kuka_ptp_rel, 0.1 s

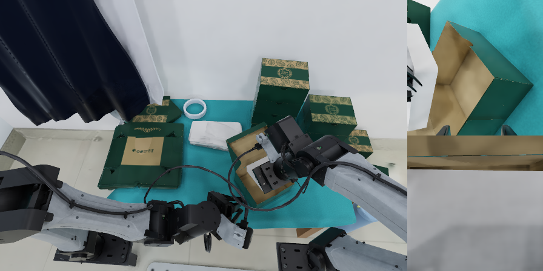R joints 34 65 47 -53 2 3, 200 -184 118, 29 15 -95, 50 -87 2, 83. L joints -83 90 37 22 -22 48, 108 -94 110, 46 -74 -49, -64 11 -76, 30. Camera -84 -34 738, 54 6 -84, 6 -100 -4

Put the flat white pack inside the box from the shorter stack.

R: PTP_REL {A1 0.04, A2 0.19, A3 0.15, A4 -0.04, A5 0.09, A6 0.21}
R: GRIP(78.1)
L: GRIP(30.0)
